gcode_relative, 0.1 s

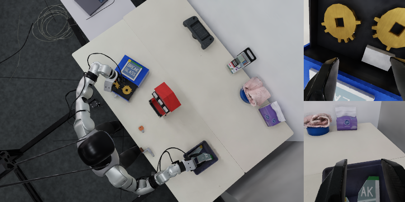R 378 -330 170, 96 -25 -13, -25 -97 0, 34. L 277 278 76, 14 -25 -96, -55 78 -29, 55. Camera 229 -99 1504, 9 12 -99, 80 -60 0

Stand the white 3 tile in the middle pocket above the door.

T1 G91 G1 X0.0 Y0.0 Z0.0 A0.0 B0.0 C0.0 S34.6
T2 G91 G1 X2.3 Y2.2 Z-1.0 A2.6 B1.4 C-2.6 S55.7
